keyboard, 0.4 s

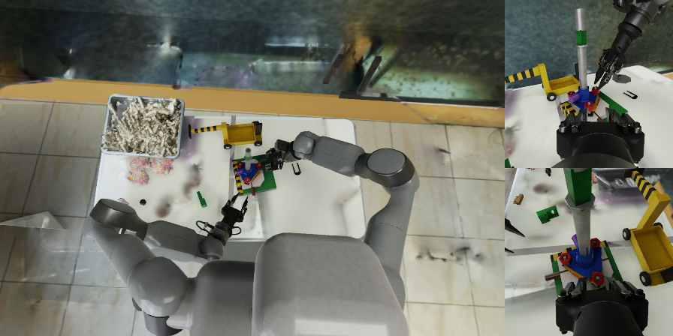R 56 1282 439, -50 86 4, 8 0 100, 36. L -21 1244 292, 38 43 82, 91 0 -42, 37. Camera 1388, 1 95 31, 100 -1 0

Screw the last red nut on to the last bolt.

R> f7 w5 e4
